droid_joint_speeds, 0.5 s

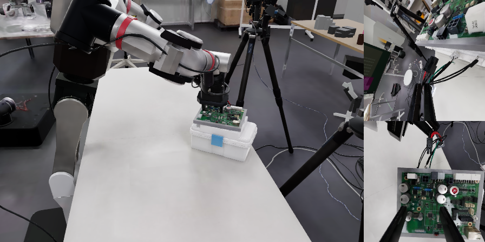R joints -79 -43 74 -82 107 -55 85, 415 -43 179, 13 28 -95, 90 -44 -1, 61. L joints -61 42 -75 -54 19 -22 100, 509 115 151, 59 -67 -46, -70 -13 -71, 3. Camera 124 -1061 749, 14 85 -51, 99 -16 0

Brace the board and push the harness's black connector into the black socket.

[0.00, 0.01, 0.00, 0.01, 0.00, 0.01, 0.00, 0.31, -0.02, -0.05, 0.00, 0.03, 0.00, 0.02, 0.00, 1.00]
